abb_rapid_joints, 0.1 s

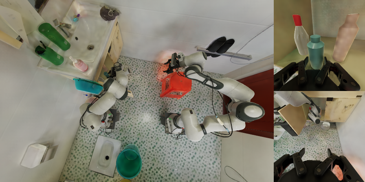R joints 101 -63 -85 -130 -36 135 -50, 533 -228 705, 9 65 -76, 99 -13 0, 89. L joints -52 65 37 -103 27 120 -140, 534 487 409, -8 92 -38, 100 9 -1, 67. Camera 72 -1 1550, 23 5 -97, 7 -100 -3
T_ROB_R: MoveAbsJ [100.6,-63.0,-85.1,-130.4,-35.7,135.0,-49.8], vmax, fine, tool0;
T_ROB_R: g_MoveTo 89.2;
T_ROB_L: MoveAbsJ [-51.5,64.7,37.2,-103.5,27.2,120.4,-139.7], vmax, fine, tool0;
T_ROB_L: g_MoveTo 66.8;

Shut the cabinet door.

T_ROB_L: MoveAbsJ [-52.0,64.4,37.6,-104.0,27.6,121.0,-139.9], vmax, fine, tool0;
T_ROB_L: g_MoveTo 73.1;
